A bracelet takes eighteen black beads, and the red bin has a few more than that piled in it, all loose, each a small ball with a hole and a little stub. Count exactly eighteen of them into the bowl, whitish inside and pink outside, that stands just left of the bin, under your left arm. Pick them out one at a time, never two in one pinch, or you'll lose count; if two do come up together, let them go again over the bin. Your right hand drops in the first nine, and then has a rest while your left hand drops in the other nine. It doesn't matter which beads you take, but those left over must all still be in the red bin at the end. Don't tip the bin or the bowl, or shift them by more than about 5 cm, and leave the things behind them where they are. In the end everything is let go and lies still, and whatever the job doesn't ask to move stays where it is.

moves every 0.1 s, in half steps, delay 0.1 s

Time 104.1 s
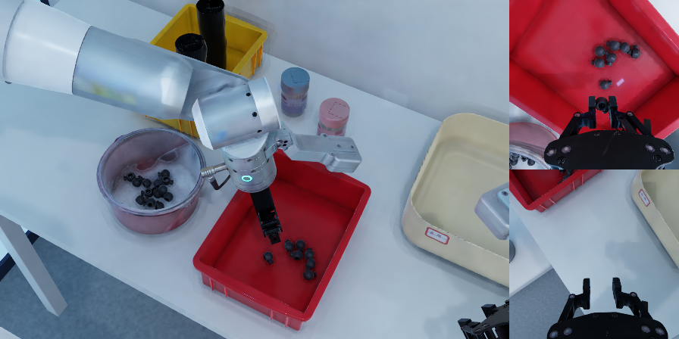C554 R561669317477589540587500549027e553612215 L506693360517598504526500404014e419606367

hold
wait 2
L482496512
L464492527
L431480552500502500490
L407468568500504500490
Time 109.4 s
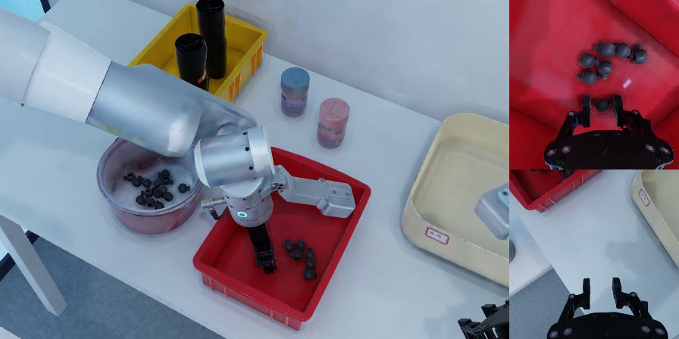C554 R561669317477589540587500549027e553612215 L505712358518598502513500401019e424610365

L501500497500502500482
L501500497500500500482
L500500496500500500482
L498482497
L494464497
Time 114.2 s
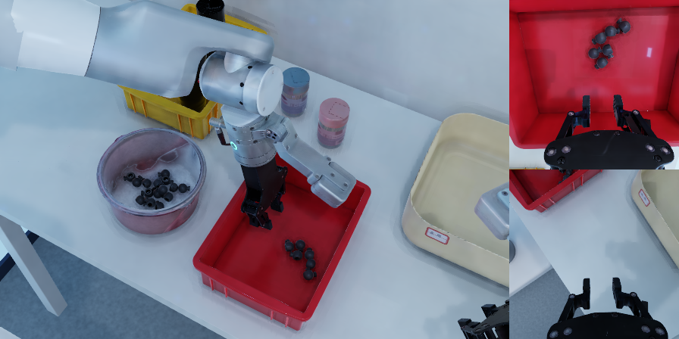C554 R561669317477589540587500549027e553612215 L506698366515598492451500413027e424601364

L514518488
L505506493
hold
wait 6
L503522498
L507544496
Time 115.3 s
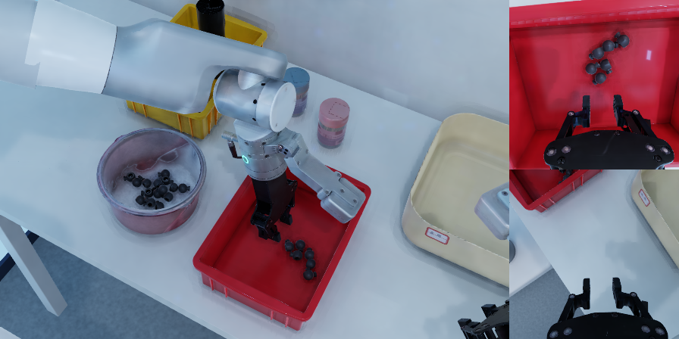C554 R561669317477589540587500549027e553612215 L509703365516598491450500414027e427608363

L505552493
L502546495
L503530496e502536499
L504518495e500530500
L509508488
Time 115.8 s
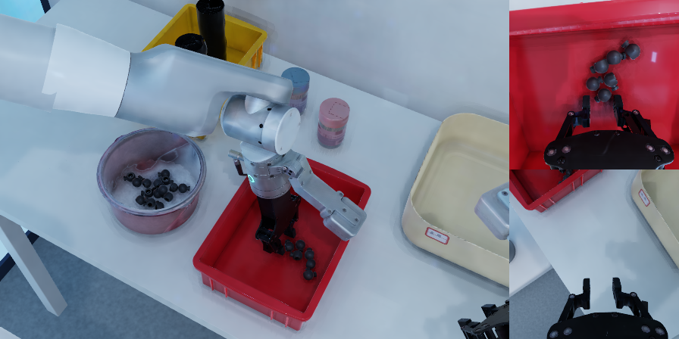C554 R561669317477589540587500549027e553612215 L511711364515598491449500414027e429614363

L508502493
L504500495500500500473
L501500497500500500473
L500500500500500500483
L500500500501500502483
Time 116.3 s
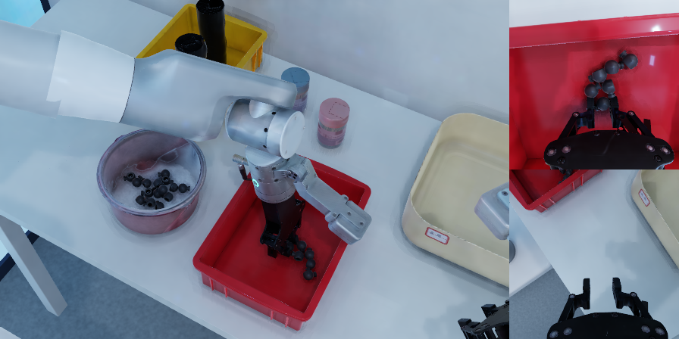C554 R561669317477589540587500549027e553612215 L512712362516598491449500414017e430615362

L500500500501500502483
L497482502
L491466505
L489430509e472468516
L487402510e466456517
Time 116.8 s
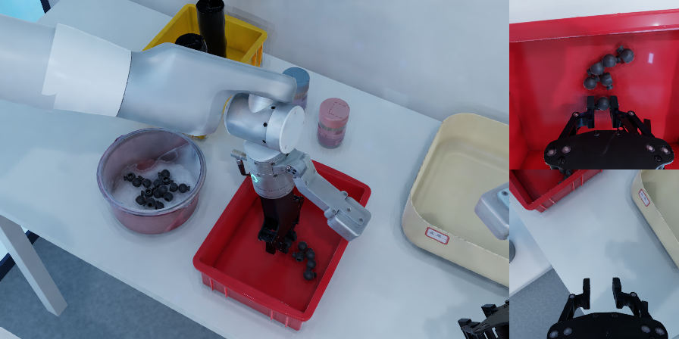C554 R561669317477589540587500549027e553612215 L511707362514599491449499414017e429613363

L494414510
L497440511
L497472504
L501488502
hold
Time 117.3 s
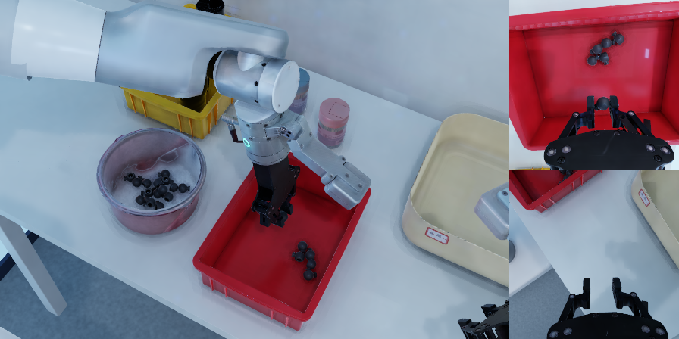C554 R561669317477589540587500549027e553612215 L509693364515598491449500414017e423605365

hold
L481490506499502498490
L461484512
L423472531498506497490
L395464542498510497490
L376468553499510498490
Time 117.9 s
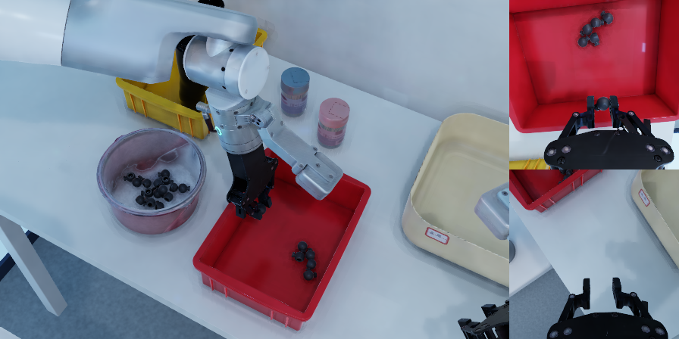C554 R561669317477589540587500549027e553612215 L495688368516598488445499417017e410602369

L373476552498510497490
L377506550498510497490
L380532548498508497490e388518505
L409570530496508497490e425542505
L439596518495508498490
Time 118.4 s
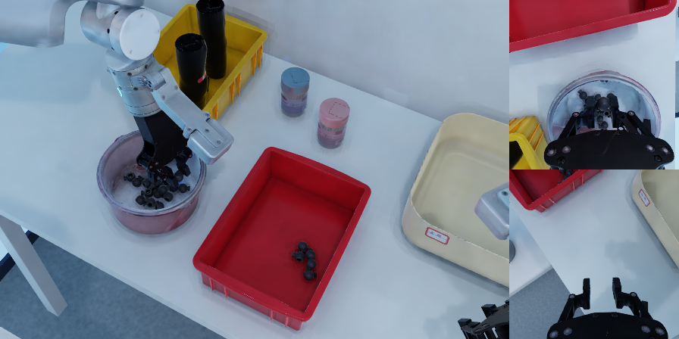C554 R561669317477589540587500549027e553612215 L468692380519597486436501423017e385600372

L467584502496506500514
L485556502498502501510
L496526500498502501508
L497512499
hold
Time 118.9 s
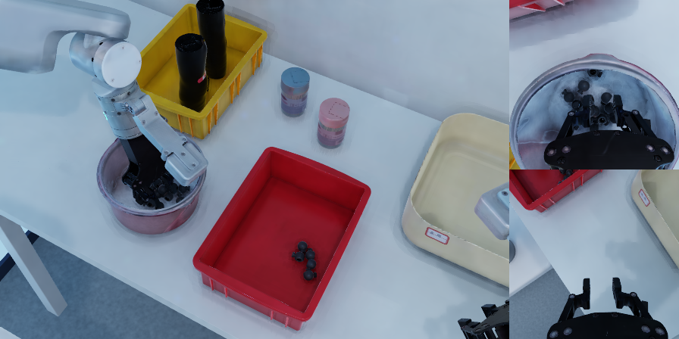C554 R561669317477589540587500549027e553612215 L463704381518597483433500425026e382607373

hold
hold
hold
hold
hold
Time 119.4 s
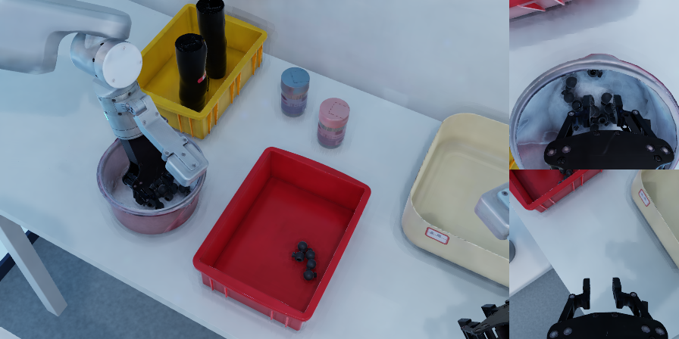C554 R561669317477589540587500549027e553612215 L463704381518597483433499425026e382606373

L500480500500502500495
L502460499500502500495
L528424496502506499500
L550398491501508497500
L587416484503510496500
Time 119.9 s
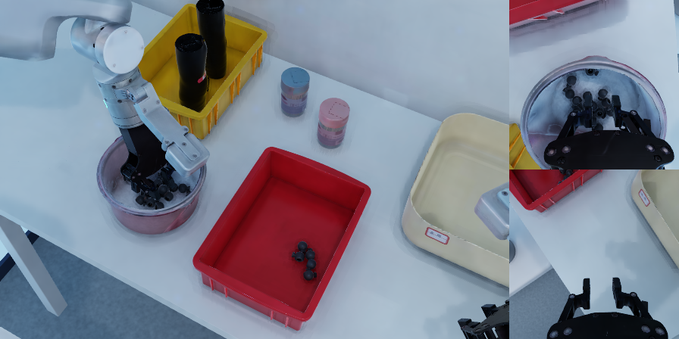C554 R561669317477589540587500549027e553612215 L465695379517597481431498427022e385603373

L609448478503510496500
L619488466501512497500
L619512464500510500500
L616536461498510501500
L614544462499512498500
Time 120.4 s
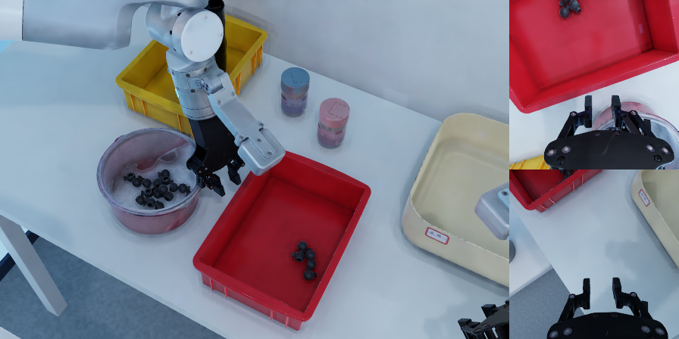C554 R561669317477589540587500549027e553612215 L495689372517597481425500434022e409603370

L600556465499510498500
L592560467500510500500
L562550475498506501500
L537536484498504501500
L514518497
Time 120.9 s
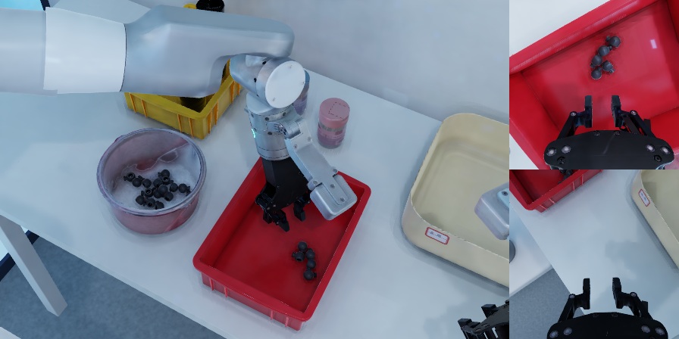C554 R561669317477589540587500549027e553612215 L513700366516596479421500439022e429613363

L503506498
hold
hold
L503522498502508499500
L508544493502516499500
L507552487500510500500
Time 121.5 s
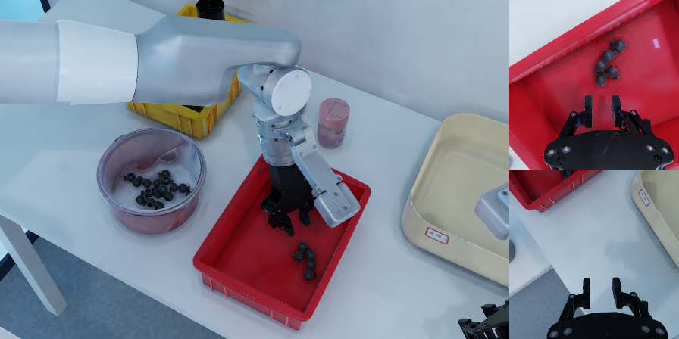C554 R561669317477589540587500549027e553612215 L515704366515596479418500443022e432616361

L507544487
L506528490
L506516490
L507506492
L507500492
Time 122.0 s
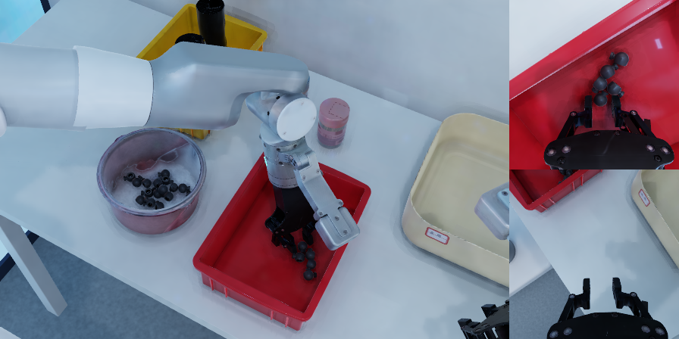C554 R561669317477589540587500549027e553612215 L517712363514596478416500445022e435621358

L504500495500500500477
L503500498500500500477
L502500499500500500488
L502500499500500500487
L500500500500500500487
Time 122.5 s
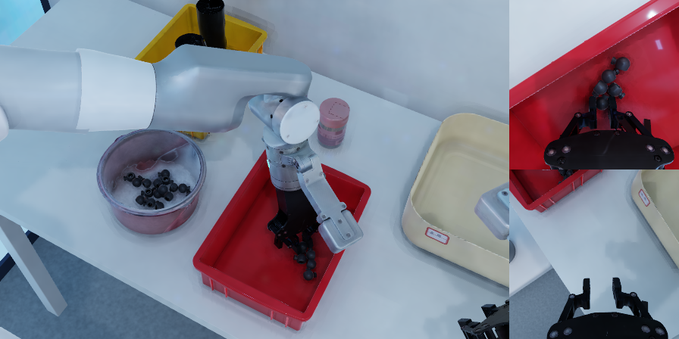C554 R561669317477589540587500549027e553612215 L517712363514596478416500445013e436621357

L497482504
L495464507
L492426518
L490402524
L493412524e476460518
L496438518e483474511
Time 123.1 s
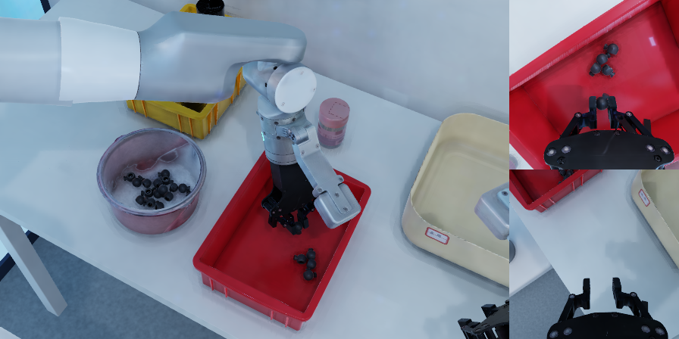C554 R561669317477589540587500549027e553612215 L514696366514597478416500446013e432613360

L500470504
L502486503
L502496499
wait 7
L481496506
L462492510
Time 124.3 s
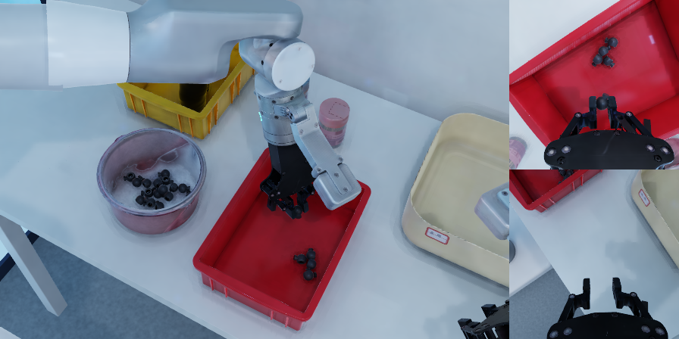C554 R561669317477589540587500549027e553612215 L513693367514596478416500446013e427609363

L429480521
L404470528
L391468535
L388470537
L384484535e397458516
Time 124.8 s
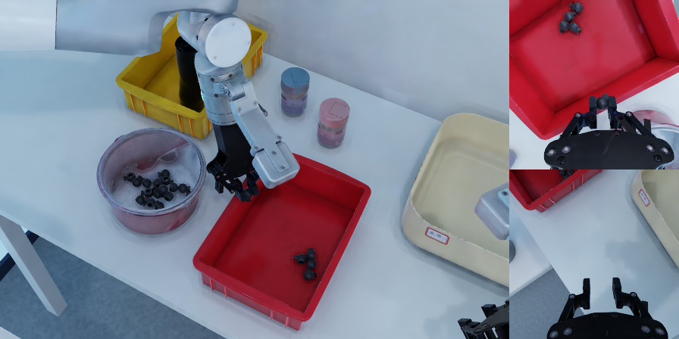C554 R561669317477589540587500549027e553612215 L493687371514596477416500446013e409603370

L384492535503498501490e401462507
L389520534
L398544531
L427574517
L458594507
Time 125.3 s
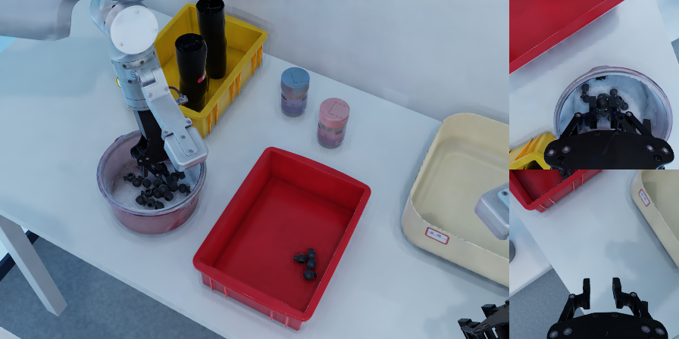C554 R561669317477589540587500549027e553612215 L466693380515597480417501445013e388600372

L482578496499500503515
L491554496500500504515
L500524500499502503512
L497512499
L498504501
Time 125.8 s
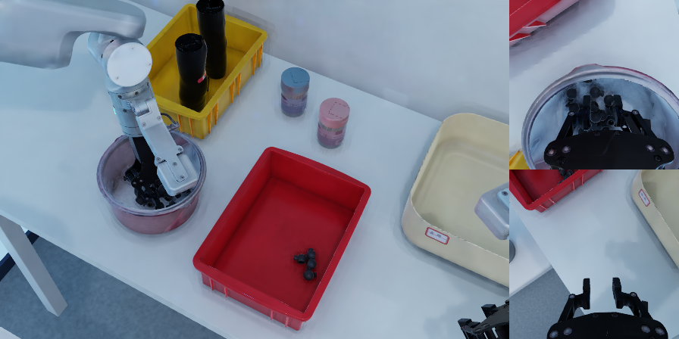C554 R561669317477589540587500549027e553612215 L465704380514597479416500445026e387605373

L497504499
L497504499
L497504499
L497504499
hold
hold
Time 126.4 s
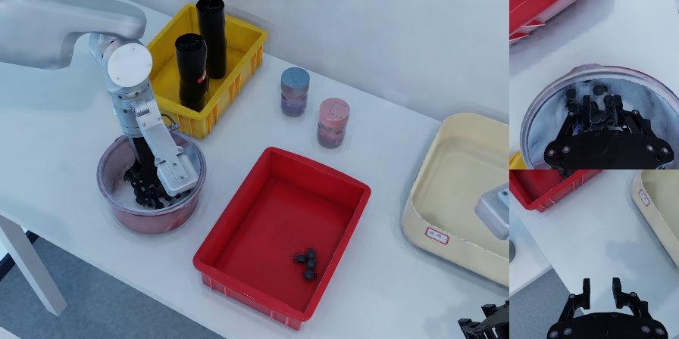C554 R561669317477589540587500549027e553612215 L464704380513597479416500446026e387605373

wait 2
L494484510
L489470517
L480440538
L473416550
L471404559
L470404558
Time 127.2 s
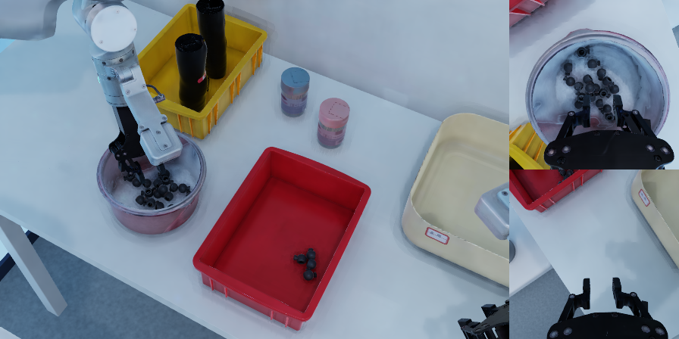C554 R561669317477589540587500549027e553612215 L458690388511597478416498446026e383599372

L471410555
L475414553e487452484
L483442539e497456486
L487466530
L494486510
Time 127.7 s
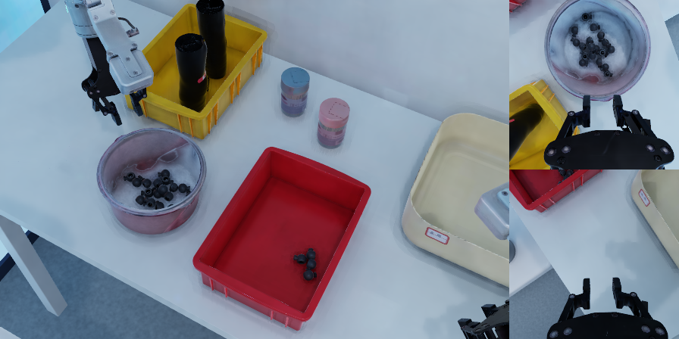C554 R561669317477589540587500549027e553612215 L452675397513597479416499446026e379592369

L500494504
hold
hold
hold
hold
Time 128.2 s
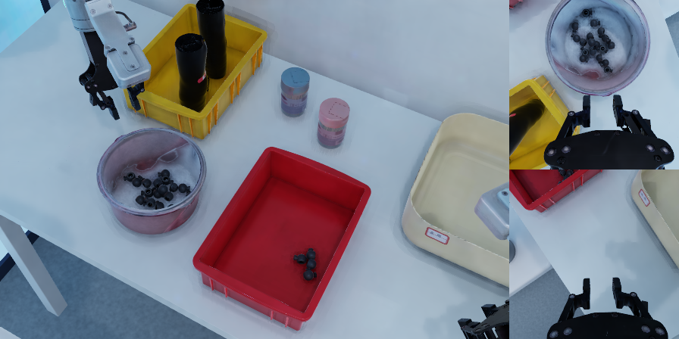C554 R561669317477589540587500549027e553612215 L451674398513597479416499446026e379591369

hold
hold
hold
hold
hold
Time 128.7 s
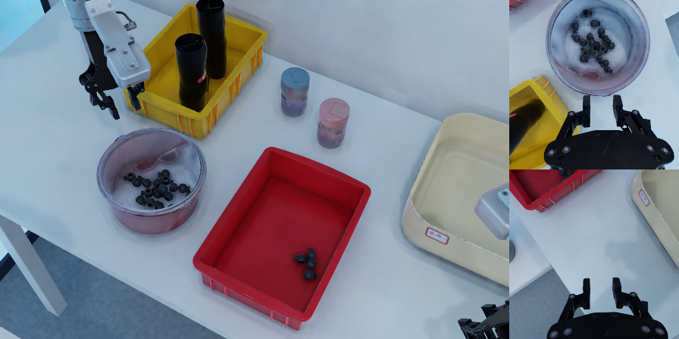C554 R561669317477589540587500549027e553612215 L451674398513597479416499446026e379591369

hold
hold
hold
hold
hold
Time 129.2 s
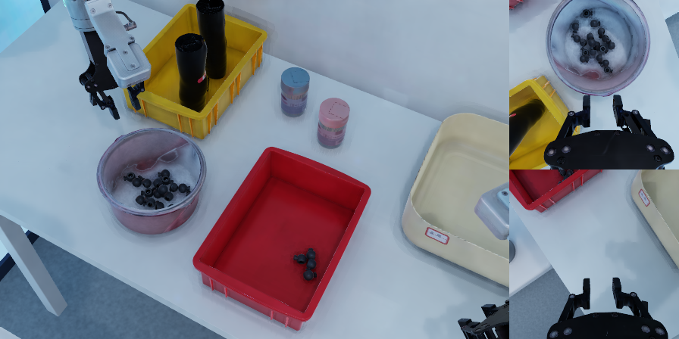C554 R561669317477589540587500549027e553612215 L451674398513597479416499446026e379591369

done
